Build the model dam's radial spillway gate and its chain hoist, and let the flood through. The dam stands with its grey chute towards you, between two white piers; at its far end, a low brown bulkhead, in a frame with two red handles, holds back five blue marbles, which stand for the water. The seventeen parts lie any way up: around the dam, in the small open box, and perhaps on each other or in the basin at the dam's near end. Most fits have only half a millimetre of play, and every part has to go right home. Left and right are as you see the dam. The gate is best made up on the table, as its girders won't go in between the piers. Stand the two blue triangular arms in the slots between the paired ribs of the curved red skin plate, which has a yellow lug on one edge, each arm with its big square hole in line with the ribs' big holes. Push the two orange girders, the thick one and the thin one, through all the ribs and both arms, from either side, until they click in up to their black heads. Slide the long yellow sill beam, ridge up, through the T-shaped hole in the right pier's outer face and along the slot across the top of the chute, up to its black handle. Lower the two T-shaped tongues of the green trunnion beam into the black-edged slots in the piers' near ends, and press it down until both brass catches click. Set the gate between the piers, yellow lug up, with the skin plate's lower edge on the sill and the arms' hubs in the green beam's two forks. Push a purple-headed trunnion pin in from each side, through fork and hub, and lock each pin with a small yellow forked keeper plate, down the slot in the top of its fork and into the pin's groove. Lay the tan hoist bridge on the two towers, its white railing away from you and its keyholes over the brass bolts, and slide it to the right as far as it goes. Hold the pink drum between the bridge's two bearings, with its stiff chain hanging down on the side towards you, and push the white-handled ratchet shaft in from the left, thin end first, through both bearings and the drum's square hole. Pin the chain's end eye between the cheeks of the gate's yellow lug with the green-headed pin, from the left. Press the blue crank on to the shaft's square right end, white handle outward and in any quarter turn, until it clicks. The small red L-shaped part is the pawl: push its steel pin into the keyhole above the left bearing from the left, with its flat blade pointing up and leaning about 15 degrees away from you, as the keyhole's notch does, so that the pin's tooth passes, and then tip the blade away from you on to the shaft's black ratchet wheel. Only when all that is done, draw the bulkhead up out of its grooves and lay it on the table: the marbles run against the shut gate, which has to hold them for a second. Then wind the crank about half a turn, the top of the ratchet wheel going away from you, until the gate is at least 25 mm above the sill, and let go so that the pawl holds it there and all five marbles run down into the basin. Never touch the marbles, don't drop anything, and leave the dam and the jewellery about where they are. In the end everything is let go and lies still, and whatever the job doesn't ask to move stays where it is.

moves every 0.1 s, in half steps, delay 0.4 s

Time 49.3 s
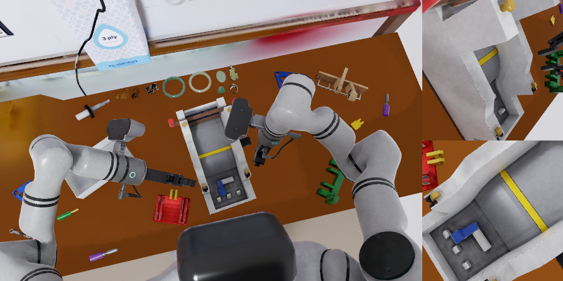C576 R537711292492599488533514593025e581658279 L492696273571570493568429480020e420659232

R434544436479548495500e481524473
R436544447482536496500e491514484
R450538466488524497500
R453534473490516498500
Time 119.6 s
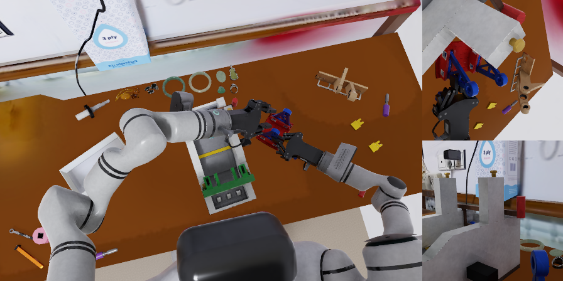C576 R551726310417524551552500585006e603670233 L540679309578557526520438576033e443655254

hold
hold
hold
hold
hold
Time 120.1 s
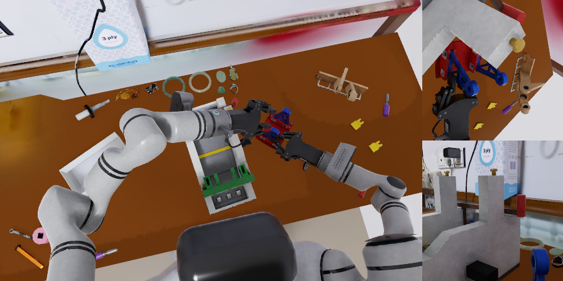C576 R550726310418525551553499585015e603670233 L540679309578557526520438576033e443655254

hold
hold
R514496491 L479504495494494501491
R528492484 L459508491487488501491
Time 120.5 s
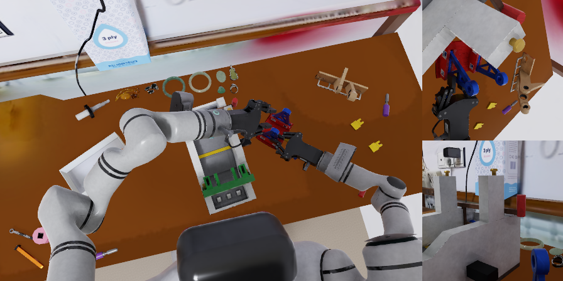C576 R550726310418525551553499585015e604670232 L540679309578557526520438576033e443655254

R532490485 L433512481477476501494
R529492488 L417510476471468500500
R516494493 L396514469465460500500
R506496499 L383514464461452502500
R502496502 L378524469465456502500
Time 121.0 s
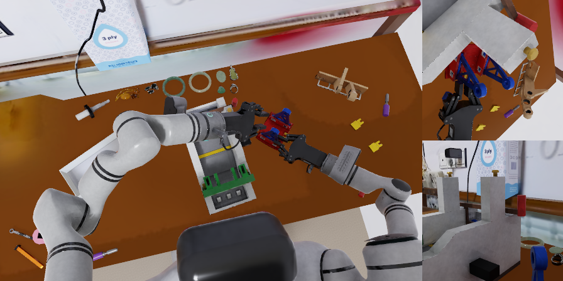C576 R553726308417525551552500585015e605669231 L537680308577558526517442580026e441656253

L377532475471460502500
L378540479475466501500
L381544484482474500500
L382550488484476499500
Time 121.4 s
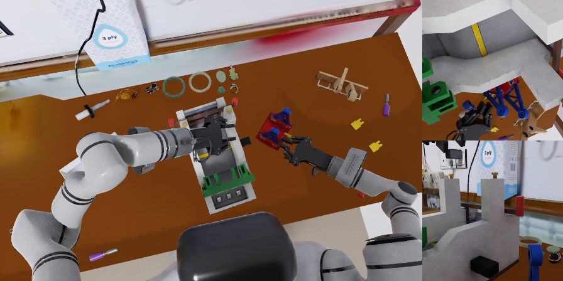C576 R556725306418525551552500585015e606669230 L515682300568566532487468594025e429659243

L383554491484478499500
L385556493486480499500
L384556495490482500500e489508446
L386558497490482498500e493506456
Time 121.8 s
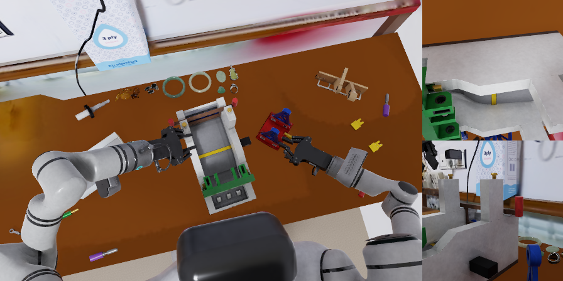C576 R556725307418525551553499585015e606668230 L491690297561571535466483593025e420660230

L391560494488484497500
L396556498492486498500
L400552500494488499500
L414546501494488499500
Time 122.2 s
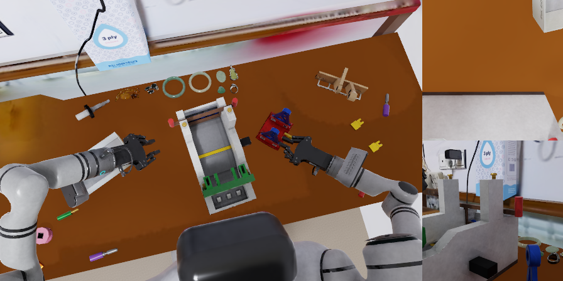C576 R556725307418525551553499585015e606668230 L467701296556574537454490589025e415661218

L423540504496490499500
L439532505498494500500
L448526505496494499500
L462516504
